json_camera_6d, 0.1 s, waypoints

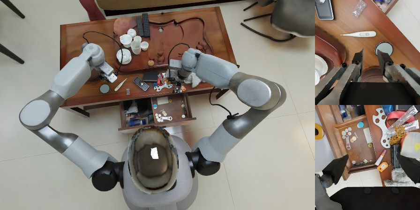R 102 -118 1051, -20 32 93, 10 -93 34, 92. L -296 -158 1064, 0 25 97, -67 71 -19, 28. Camera 1398, 0 -25 -97
{"right": {"position": [0.102, -0.118, 1.051], "rotation": [-0.974, -0.166, -0.154, 0.105, -0.933, 0.344], "gripper": 0.092}, "left": {"position": [-0.296, -0.158, 1.064], "rotation": [0.739, 0.651, -0.173, -0.674, 0.715, -0.187], "gripper": 0.028}}

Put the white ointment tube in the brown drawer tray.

{"right": {"position": [0.136, -0.142, 1.055], "rotation": [-0.992, -0.122, 0.016, 0.122, -0.958, 0.260], "gripper": 0.092}, "left": {"position": [-0.297, -0.158, 1.065], "rotation": [0.739, 0.651, -0.173, -0.673, 0.715, -0.188], "gripper": 0.027}}
